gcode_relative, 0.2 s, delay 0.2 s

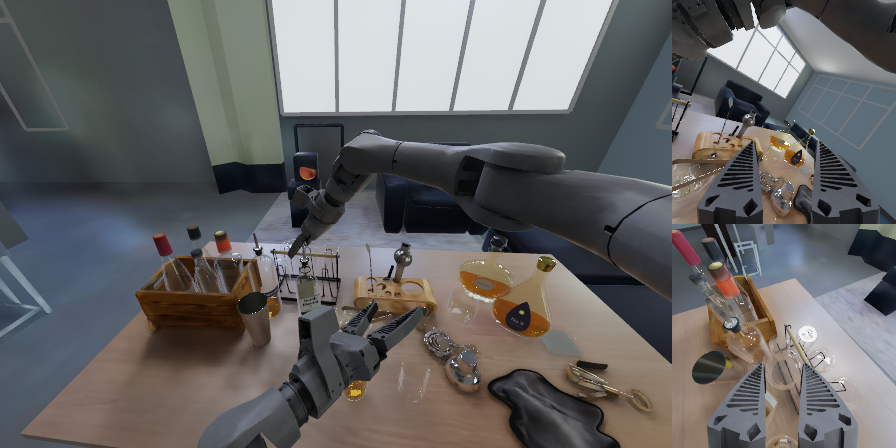R 527 136 239, 28 47 -84, 85 -53 -2, 65. L 234 -97 286, 68 -73 -8, -59 -61 52, 103. Base. Camera -117 23 696, 87 -1 -50, -2 -100 -1

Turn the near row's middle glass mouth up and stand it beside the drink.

T1 G91 G1 X-1.6 Y0.3 Z-1.7 A0.0 B0.2 C0.0 S59.0
T2 G91 G1 X0.0 Y0.0 Z0.0 A0.0 B0.0 C0.0 S104.4
